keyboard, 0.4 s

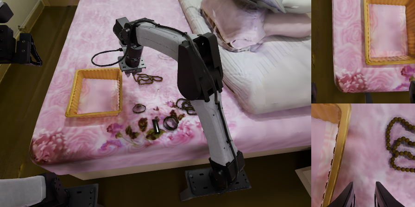R -80 473 514, -18 95 24, 92 8 39, 23. L -320 256 298, -4 89 46, 99 -2 13, 98. Camera 569, 6 80 60, 100 -7 0

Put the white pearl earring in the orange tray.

R> d46 f7 k6 e8 l3 x1
